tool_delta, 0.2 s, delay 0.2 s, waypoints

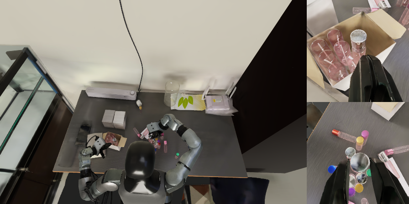R -3 925 381, -59 77 -26, -40 1 92, 22. L -265 1012 358, 66 52 54, 62 2 -79, 0. Camera 1103, 1 83 56, 100 -1 0

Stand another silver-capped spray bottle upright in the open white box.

R510501490499502499489 L495500500500498497500
